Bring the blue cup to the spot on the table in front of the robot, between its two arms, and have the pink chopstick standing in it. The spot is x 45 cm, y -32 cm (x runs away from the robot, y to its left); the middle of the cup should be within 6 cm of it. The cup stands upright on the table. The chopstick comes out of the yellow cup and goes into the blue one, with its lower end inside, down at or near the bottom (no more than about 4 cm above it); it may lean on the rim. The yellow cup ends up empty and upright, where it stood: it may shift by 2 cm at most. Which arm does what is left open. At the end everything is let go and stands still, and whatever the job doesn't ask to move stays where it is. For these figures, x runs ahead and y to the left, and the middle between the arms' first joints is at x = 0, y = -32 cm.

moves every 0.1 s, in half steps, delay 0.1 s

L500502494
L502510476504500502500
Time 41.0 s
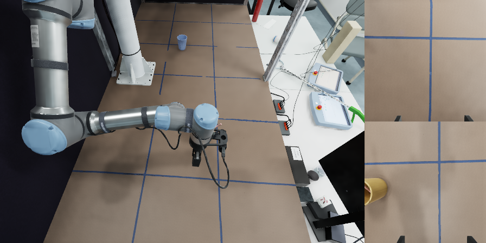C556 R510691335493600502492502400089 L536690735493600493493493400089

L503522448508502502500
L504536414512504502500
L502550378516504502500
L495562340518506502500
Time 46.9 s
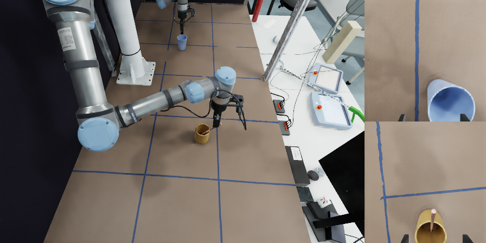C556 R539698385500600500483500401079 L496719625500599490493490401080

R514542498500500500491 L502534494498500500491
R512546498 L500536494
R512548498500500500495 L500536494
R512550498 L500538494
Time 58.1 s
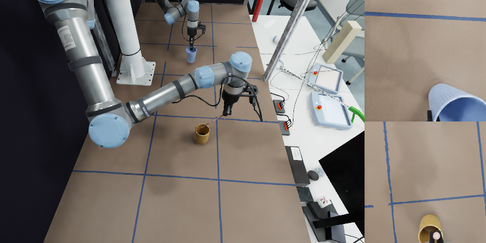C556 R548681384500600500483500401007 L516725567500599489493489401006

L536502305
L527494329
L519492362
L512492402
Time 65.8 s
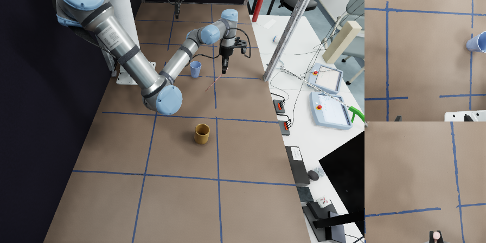C556 R557685465507599490485491401007 L488671593499599490493490401088

R430474783506500488493
R440476723506500490493
R417464762510502488493
R434470697508502492493
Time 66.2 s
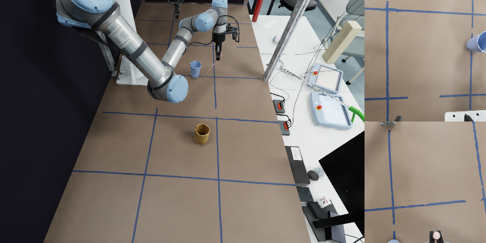C556 R550683494512599492485494401007 L487671593499599490493490401088

R422462704510502492493
R431466667510502494493
R448472623508502494493
R466482579504502496493
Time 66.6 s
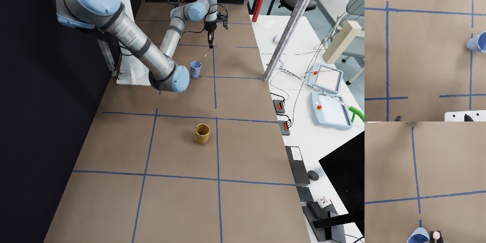C556 R541678520515599496484499401007 L487671593499599490493490401088

R481488544
R490494522
R496496512
R498498506
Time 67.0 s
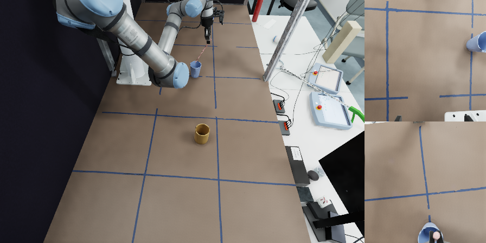C556 R538677525516599497483499401007 L487671593499599490493490401088

hold
hold
hold
hold
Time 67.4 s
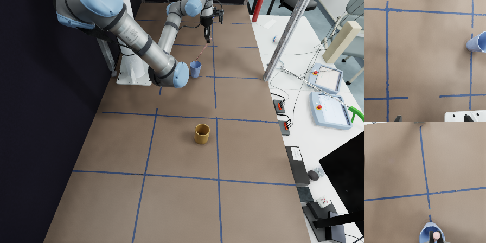C556 R538677526516599497483499401007 L487671593499599490493490401088

hold
R500512498
R498524498
R498536496
R496546494
R496550494
R496552494
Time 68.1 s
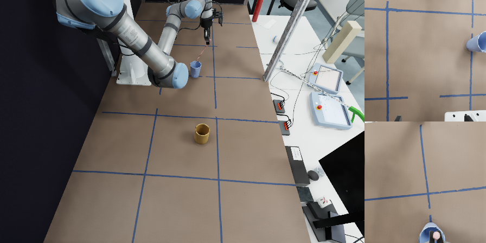C556 R538681526517599497483500401007 L487671593499599490493490401088

R496542496
R496542496
R496542498
R496546498
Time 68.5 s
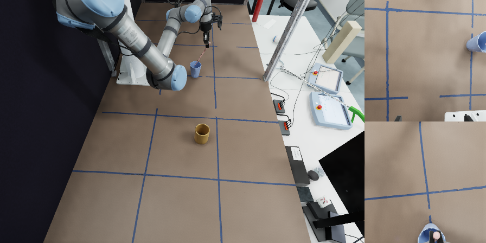C556 R538685526517599497483500401007 L487671593499599490493490401088

R498550498
R498552498
R498552498
R498542498
